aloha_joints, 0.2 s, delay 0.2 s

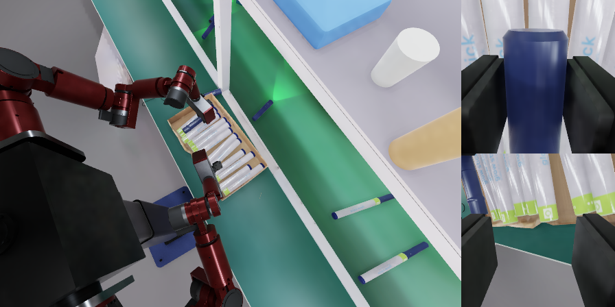R joints 152 -105 25 78 53 -74 -93, 373 46 160, 14 60 -78, -7 -78 -62, 38. L joints -123 -98 128 -88 -16 112 -56, 464 253 80, 6 -7 -100, 20 -98 8, 26. Camera 344 -169 940, 16 25 -96, 87 -49 2
[-2.139, -1.718, 2.242, -1.528, -0.284, 1.961, -0.982, 0.33, 2.659, -1.832, 0.434, 1.369, 0.923, -1.299, -1.627, 0.49]

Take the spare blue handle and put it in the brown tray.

[-2.148, -1.674, 2.266, -1.533, -0.257, 1.993, -1.012, 0.26, 2.659, -1.832, 0.434, 1.369, 0.923, -1.299, -1.627, 0.48]
